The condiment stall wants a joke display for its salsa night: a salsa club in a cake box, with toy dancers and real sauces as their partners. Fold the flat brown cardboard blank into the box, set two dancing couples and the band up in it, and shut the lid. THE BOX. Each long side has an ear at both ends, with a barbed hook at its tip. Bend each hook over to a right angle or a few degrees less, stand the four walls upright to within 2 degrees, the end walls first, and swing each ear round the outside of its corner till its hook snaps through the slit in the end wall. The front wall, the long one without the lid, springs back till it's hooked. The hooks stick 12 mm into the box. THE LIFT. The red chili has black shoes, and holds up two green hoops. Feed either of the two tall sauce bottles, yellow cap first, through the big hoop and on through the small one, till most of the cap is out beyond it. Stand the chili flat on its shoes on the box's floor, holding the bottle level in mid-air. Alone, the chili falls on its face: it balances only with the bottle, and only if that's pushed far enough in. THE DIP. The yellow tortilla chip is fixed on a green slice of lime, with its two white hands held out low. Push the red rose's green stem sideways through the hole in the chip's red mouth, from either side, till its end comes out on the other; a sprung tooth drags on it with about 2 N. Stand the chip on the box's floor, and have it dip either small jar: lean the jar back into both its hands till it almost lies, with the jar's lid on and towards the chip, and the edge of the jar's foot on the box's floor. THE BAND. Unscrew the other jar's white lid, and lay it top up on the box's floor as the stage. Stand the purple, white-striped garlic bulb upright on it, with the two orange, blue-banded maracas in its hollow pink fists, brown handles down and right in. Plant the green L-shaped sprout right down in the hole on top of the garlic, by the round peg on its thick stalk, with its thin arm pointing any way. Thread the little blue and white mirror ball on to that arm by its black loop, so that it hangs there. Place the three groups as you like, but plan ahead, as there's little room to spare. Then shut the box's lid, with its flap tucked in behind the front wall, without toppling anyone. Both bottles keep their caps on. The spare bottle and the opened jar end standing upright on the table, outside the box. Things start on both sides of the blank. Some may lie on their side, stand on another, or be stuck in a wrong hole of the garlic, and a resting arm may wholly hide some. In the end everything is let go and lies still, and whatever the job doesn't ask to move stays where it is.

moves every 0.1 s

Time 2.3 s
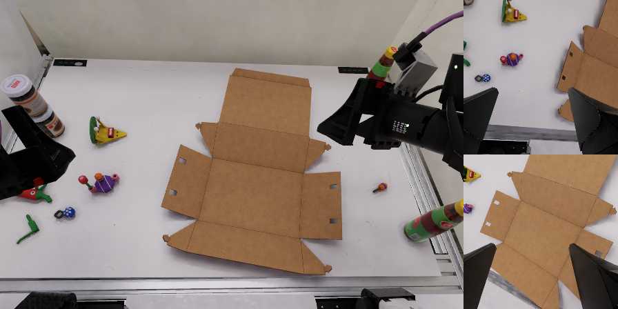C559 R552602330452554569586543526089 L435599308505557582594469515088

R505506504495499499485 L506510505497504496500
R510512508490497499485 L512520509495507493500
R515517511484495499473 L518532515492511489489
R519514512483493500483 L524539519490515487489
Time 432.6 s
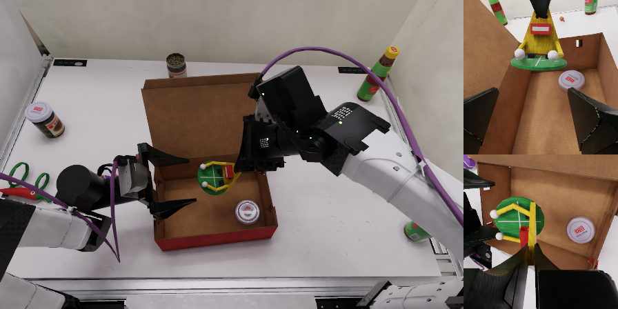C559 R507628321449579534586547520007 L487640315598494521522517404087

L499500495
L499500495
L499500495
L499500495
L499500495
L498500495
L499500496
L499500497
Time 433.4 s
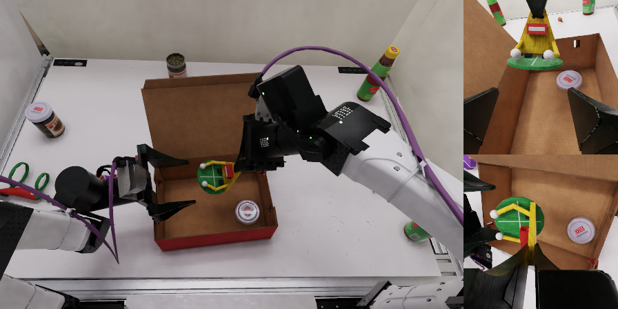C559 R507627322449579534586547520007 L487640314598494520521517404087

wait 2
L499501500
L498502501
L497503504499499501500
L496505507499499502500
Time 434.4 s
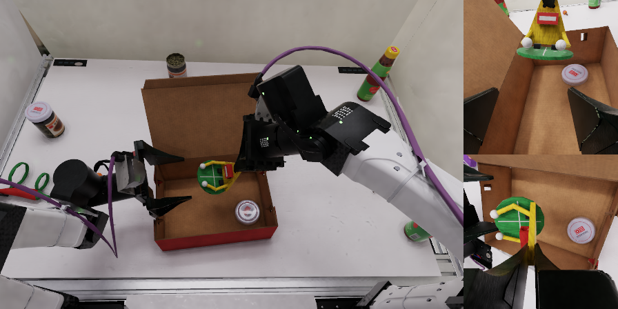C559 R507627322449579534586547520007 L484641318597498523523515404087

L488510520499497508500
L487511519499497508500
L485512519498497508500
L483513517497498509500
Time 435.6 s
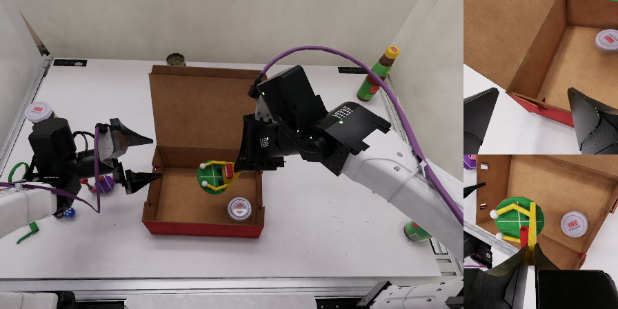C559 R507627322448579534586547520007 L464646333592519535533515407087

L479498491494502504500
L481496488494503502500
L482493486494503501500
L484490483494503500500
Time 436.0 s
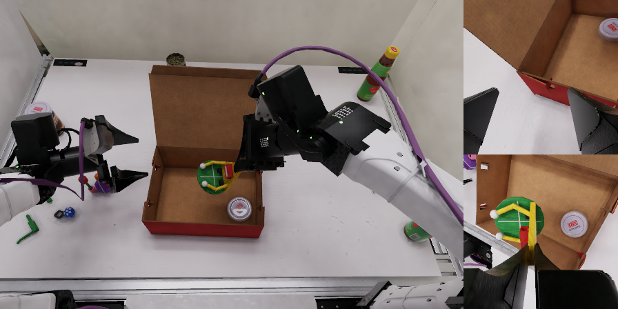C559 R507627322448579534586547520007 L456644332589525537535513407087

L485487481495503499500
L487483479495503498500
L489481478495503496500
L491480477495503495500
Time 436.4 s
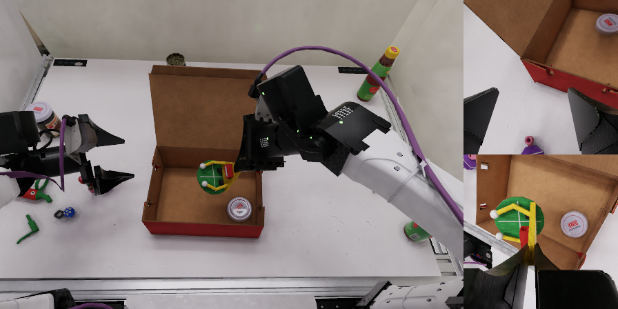C559 R507627322448579534586547520007 L450641329588528538537511408087

L494479477496503494500
L495477477496503494500
L497476477497502494500
L498475478498502493500
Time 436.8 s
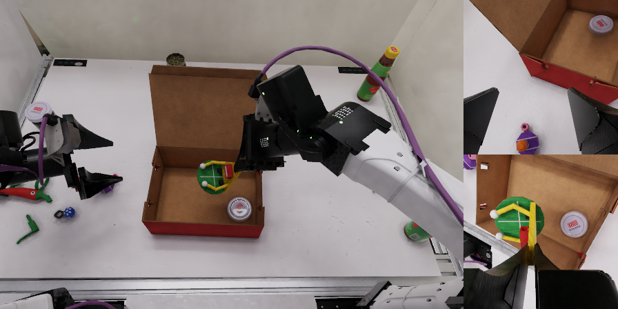C559 R507627322448579534586547520007 L446636325588528539538508408087

L500476479498502493500
L501476481498502492500
L502477483498501492500
L503478484499501492500
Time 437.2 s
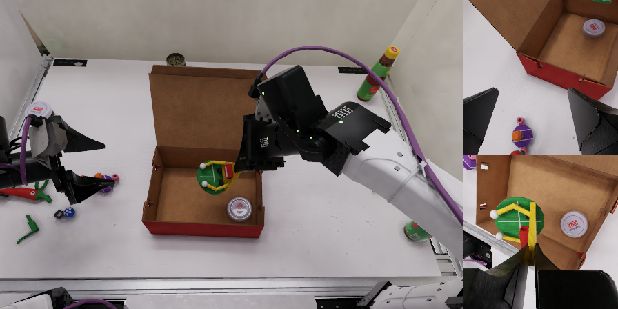C559 R507627322448579534586547520007 L444632321588528539540506408087

L504479486499501493500
L505481489500502493500
L505484492500502493500
L505487494500502493500
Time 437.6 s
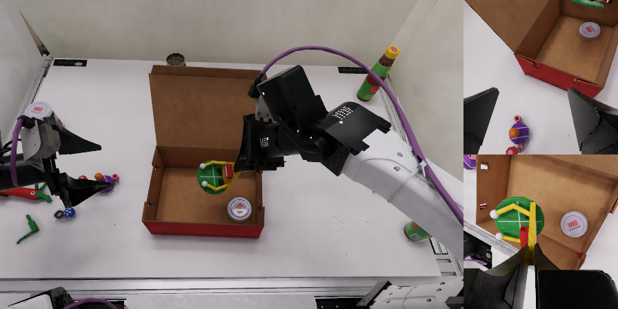C559 R507627322448579534586547520007 L444629318588527540540505408087

L505488496500501493500
L505488498501501494500
L505488498501501494500
L505489498500501494500
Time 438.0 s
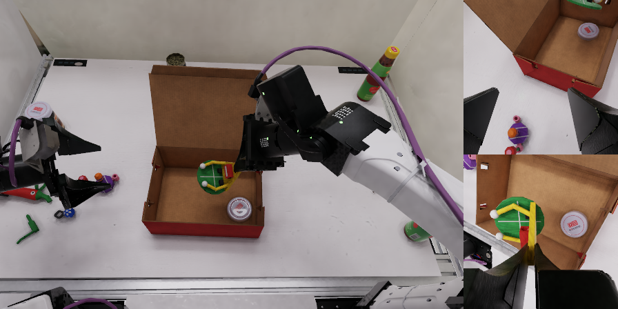C559 R507627322448579534586547520007 L444629318588527540540506408087

L505490498500501494500
L505491498499501494500
L505490498500501494500
L505490498500501494500
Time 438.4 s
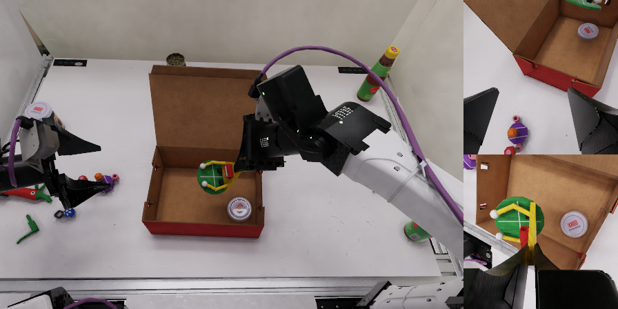C559 R507627322448579534586547520007 L444629318588527540540505408087

L505490498500502494500
L504491498500502494500
L504491499500502494500
L504491499500501494500
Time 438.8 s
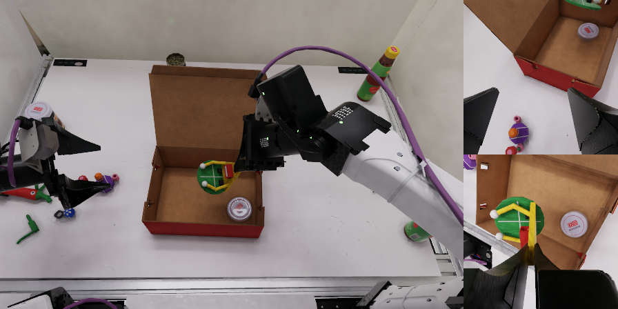C559 R507627322448579534586547520007 L444628318588527540539506408087

L504492500499501493500
L504492500499501493500
L504493499499501493500
L504492499499501493500
L504493499499501493500
L505493499499501493500
L505493499499501493500
L505493499499501493500
L505493498499501493500
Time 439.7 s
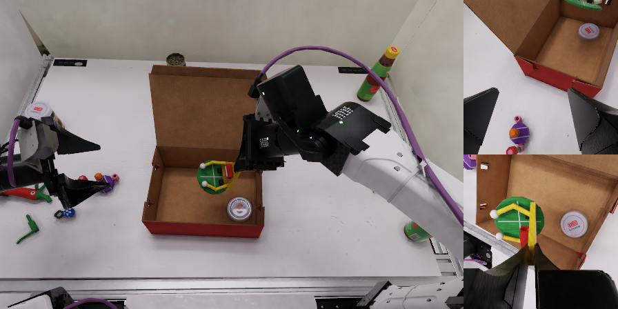C559 R507627322448579534586547520007 L444628318588527540540506408087

L505493498499501493500
L505493498498501493500
L505493498498501493500
L505493498499501494500
R499500501502497505494 L493501498497499496474
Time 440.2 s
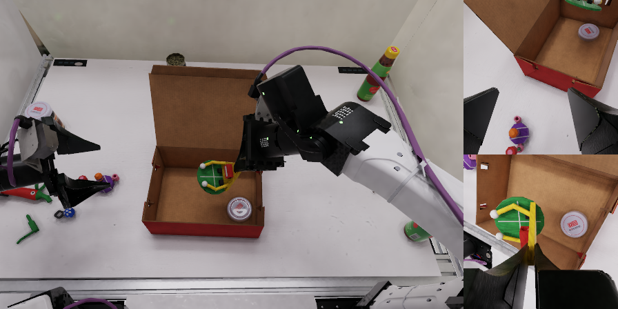C559 R507627322448579534586547521007 L444628318588527540540506408084

R499500502503494510494 L480509499496496498474
R491501499505491514494 L468516500494494500460
R485505496505489516494 L464522499493494502472
R478507494506488516494 L467522498493496504479
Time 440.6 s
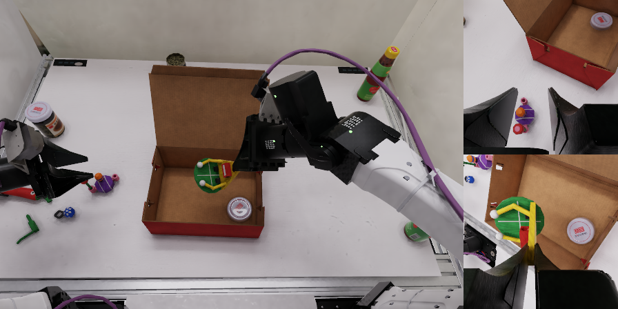C559 R506626321440572535580554527007 L435632319584529546547504412040

R470506493507487516494 L467521496493497504495
R465504491509488517494 L466521497493498504500
R464502491510488516494 L467521497493498503500
R457501487512487519494 L470523497493500502500
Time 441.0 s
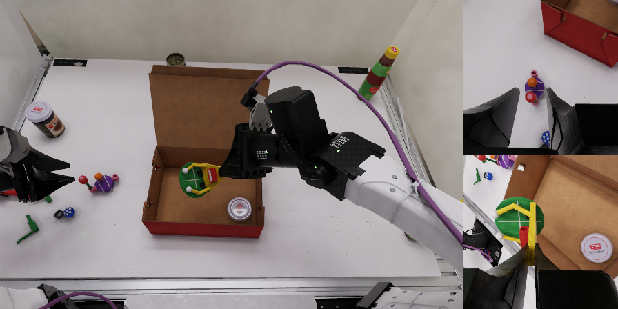C559 R498627319426559532567562540007 L422640320579537549552502415035

R453499487513486521494 L472523497493501501500
R451500488515486522494 L485520499494502500500
R452499489516486522494 L498517499495502499500
R464500495512490518494 L508509498497502498500
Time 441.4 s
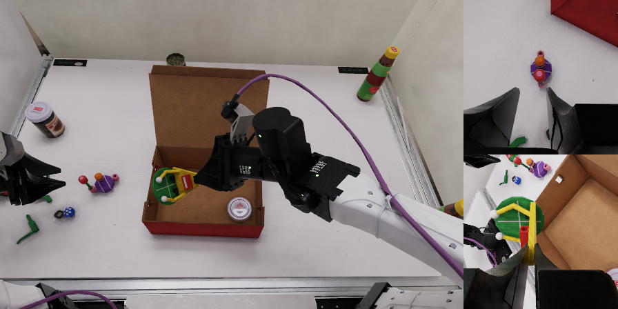C559 R485626315413540529549565558007 L415646320577541548553501415035

R468505497511491516494 L508506498498502497500
R473506497511491515494 L508503498497502497500
R475507495510491513494 L508501498497502496500
R477510494511490513494 L508501497497502496500
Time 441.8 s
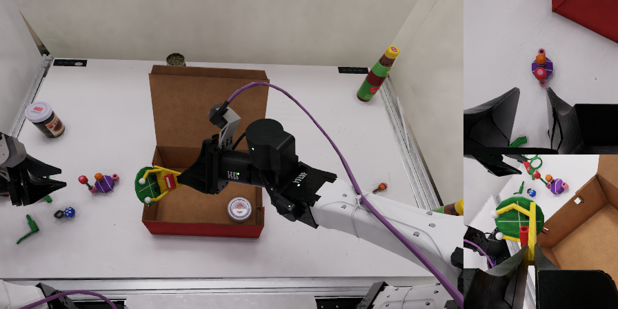C559 R478626315407525526537564568007 L415647320577541549553502415035

R481509496511490512494 L508500497497502496500
R484509497511491511494 L508500497497501496500
R488510496510492509494 L509500497497501496500
R491510496510492508494 L508500497497501496500
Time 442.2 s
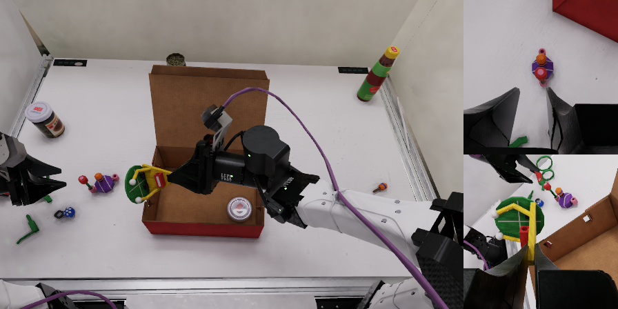C559 R474626315404515523527561575007 L415647321577541549553502415035

R492511496510492508494 L509500497497502496500
R493513497510492508494 L509500497497502496500
R495515498509493506494 L509500497497502496500
R498515497508494505494 L509500497497502496500
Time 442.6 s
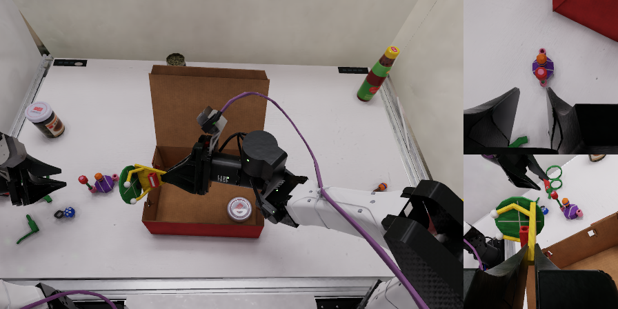C559 R470626315401504517516554583007 L415648321577541549553502415035

R500513496505495503494 L509500497497502496500
R502513497503497502494 L509500497496502496500
R503515497 L508500497496501496500
R504517498 L506500497497501496500
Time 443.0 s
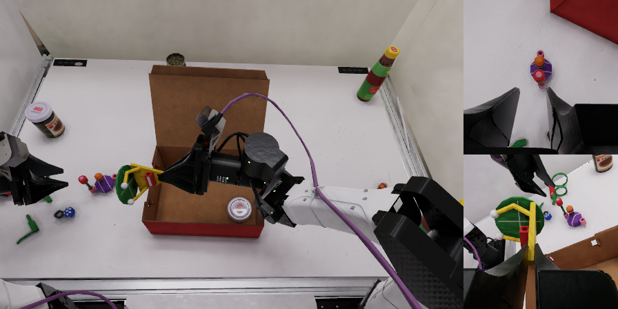C559 R470624315401499514511550586007 L416647321578541548552502414035

R504520498 L505500497497500496500
R504521498498499497494 L504500497497500496500
R504522499498500497494 L504500497497500496500
R504522499497500497494 L504500497497500496500
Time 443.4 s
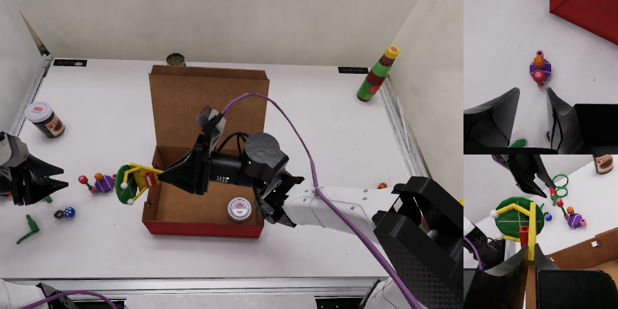C559 R470624314401498514511550586007 L416647320578541547552501414035

R504522499497500497494 L504500497497500496500
R504522499497500497494 L504500498497500496500
R504522499497500497494 L504500498498500497500
R504522499497500497494 L503500498498500497500
R504522499497500497494 L503500498498500497500
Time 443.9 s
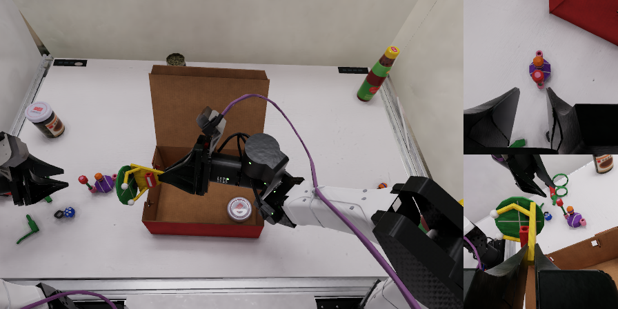C559 R470625314401499514511550586007 L416647320578541547552501414035

R504520499497500497494 L503500498498500497500
R503512500 L504500498498500497500
R502502501 L504500498498500497500
R500497501 L503500498498500497500
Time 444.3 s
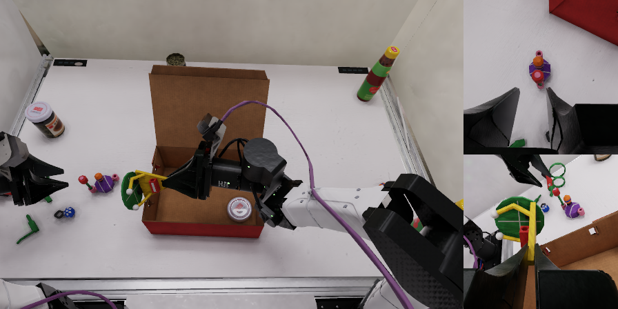C559 R470630314401502514513552584007 L416647320578541547552501414035

R500497500 L503500498498500497500
R500498500 L503500498498500497500
R500498500 L503500498498500497500
R500498500 L503500499498500497500
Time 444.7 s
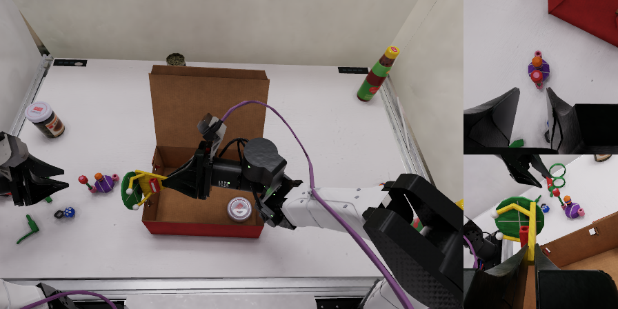C559 R470630314401501514512552585007 L416647320578541547552500414035

L503500499498500497500
L502500500
L502500500
hold
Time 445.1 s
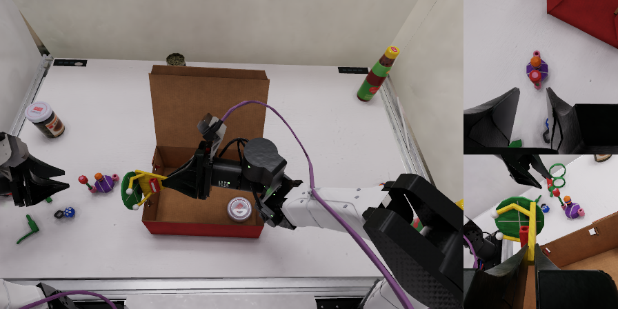C559 R470630314401501514512552585007 L416648320579541546552498414035

hold
L502499500
L502499500
L506505503
L510511506500500500500
L510512506
L509512509
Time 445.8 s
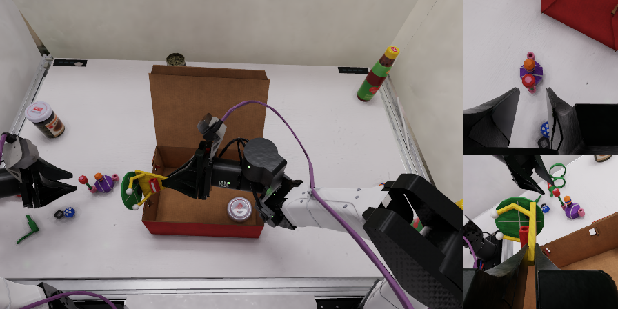C559 R470629314401501514512552585007 L420651320580541544550495414035

L505508511503498501500
L505507511503498501500
L504503509504498501500
L502500509504498501500
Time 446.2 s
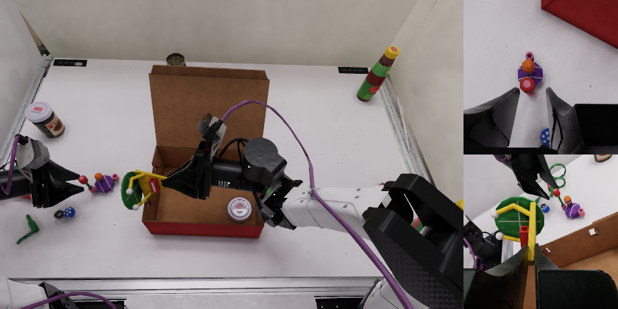C559 R470629314401501514512552585007 L422655321579542544550494414035

L502499509505498501500
L503498508505499501500
L504499508505499500500
L504499508505499500500
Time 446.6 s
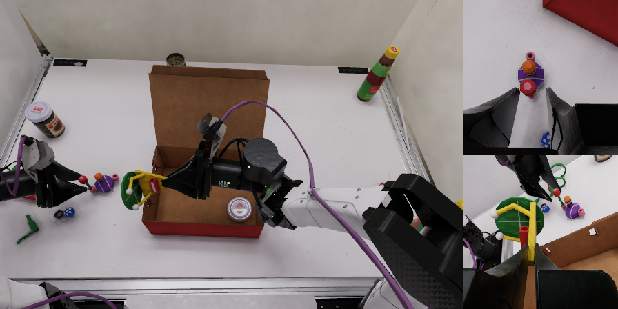C559 R470629314401501514512552585007 L422657322579543544551495414035

L503498508504499500500
L502495507504499500500
L501493507505499500500
L501493506504499500500
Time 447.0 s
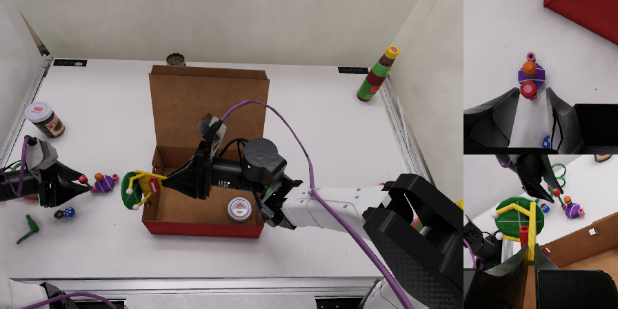C559 R470629314401501514512552585007 L423658322579543544551495414035

L501493505504499500500
L501493504504499500500
L501492504504499500500
L501492504504499500500
